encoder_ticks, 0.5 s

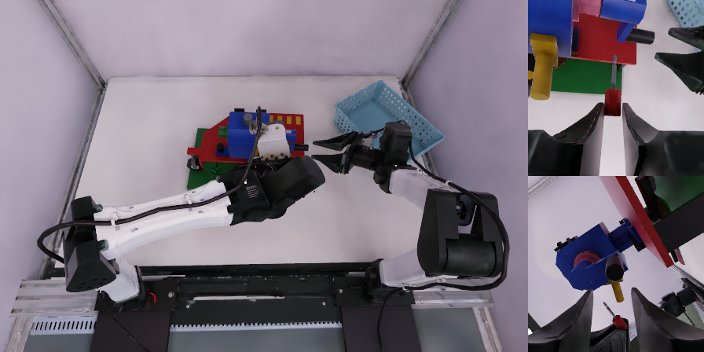R joints -5 88 38 17 -59 88, 337 -171 171, 51 82 -27, -51 3 -86, 36. L joints -69 100 88 -38 -47 -59, 249 -70 224, 84 -16 -51, -2 -96 27, 14. Camera -89 -10 837, 47 -2 -88, -2 -100 1
1991,3052,2486,2239,1375,3045,36,1260,3188,3049,1616,1515,1376,14

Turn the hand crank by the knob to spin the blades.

1993,3055,2480,2258,1362,3054,36,1259,3186,3046,1616,1520,1376,0
